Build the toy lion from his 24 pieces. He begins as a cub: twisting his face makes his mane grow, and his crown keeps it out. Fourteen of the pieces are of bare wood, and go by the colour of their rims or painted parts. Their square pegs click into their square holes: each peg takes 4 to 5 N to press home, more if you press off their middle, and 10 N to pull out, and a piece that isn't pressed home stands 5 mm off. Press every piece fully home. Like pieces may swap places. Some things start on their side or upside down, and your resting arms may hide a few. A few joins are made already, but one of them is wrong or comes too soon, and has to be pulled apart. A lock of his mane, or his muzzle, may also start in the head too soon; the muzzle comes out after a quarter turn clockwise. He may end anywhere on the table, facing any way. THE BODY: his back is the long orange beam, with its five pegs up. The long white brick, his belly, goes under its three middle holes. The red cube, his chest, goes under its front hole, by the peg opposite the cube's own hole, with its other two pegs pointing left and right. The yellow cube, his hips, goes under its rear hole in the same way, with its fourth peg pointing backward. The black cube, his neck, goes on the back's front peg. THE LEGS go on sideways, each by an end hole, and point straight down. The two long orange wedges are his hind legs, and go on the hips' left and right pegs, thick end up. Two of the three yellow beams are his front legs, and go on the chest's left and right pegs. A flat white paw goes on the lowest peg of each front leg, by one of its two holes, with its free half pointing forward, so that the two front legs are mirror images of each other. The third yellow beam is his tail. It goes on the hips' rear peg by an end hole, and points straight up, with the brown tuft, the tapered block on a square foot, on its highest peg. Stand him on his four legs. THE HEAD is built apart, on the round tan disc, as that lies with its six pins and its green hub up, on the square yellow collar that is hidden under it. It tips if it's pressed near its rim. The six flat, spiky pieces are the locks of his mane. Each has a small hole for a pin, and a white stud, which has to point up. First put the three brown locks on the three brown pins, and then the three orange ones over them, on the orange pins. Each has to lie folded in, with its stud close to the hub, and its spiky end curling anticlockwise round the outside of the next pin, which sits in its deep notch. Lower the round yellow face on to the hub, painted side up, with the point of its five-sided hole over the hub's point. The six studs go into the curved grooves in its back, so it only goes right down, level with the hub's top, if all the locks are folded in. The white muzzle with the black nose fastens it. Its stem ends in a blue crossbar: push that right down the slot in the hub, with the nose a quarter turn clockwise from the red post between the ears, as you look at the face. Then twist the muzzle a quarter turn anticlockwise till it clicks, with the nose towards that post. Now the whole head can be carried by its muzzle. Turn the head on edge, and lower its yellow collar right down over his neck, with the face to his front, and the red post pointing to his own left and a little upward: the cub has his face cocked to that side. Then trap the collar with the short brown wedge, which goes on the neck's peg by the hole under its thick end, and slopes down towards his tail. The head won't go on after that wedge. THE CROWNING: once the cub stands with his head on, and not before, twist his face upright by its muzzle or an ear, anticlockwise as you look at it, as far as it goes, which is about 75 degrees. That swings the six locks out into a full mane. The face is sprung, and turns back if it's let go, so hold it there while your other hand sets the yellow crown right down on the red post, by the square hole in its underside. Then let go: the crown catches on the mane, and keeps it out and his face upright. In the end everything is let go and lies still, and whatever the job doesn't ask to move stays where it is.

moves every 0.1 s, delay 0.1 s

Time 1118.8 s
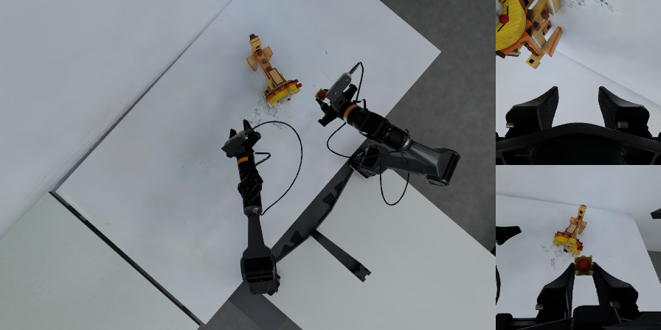C587 R552769318458575551565485574030 L491801301485539591430561462056

R499502500 L544508515503504500500
L545508514503504501500
L545508512503504501500
L545508510503504500500
L545508509503504499500
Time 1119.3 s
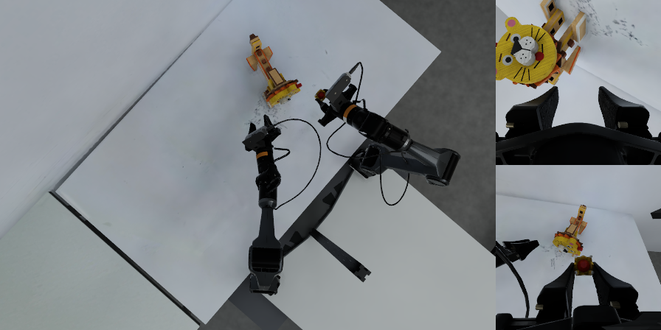C587 R552769318458575551565485575030 L507805306490537592427560468056

L531504506502502499500
L532504505502502499500
L535505504503503499500
L543507504503504500500
L547508503504504500500
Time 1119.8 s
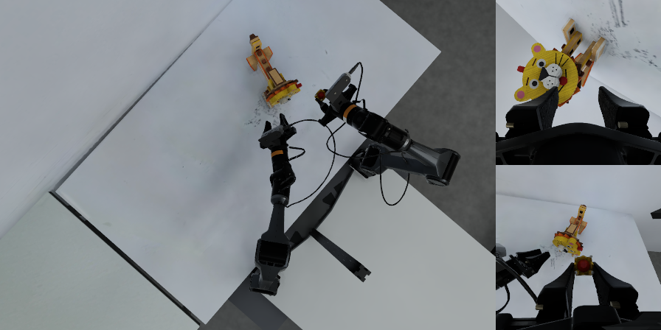C587 R552770318458575551565485575030 L521808308494535594427562472056

L548507502504504501500
L543505502504503501500
L534500506506501503500
L527496510509498506500
L513491515512493509500
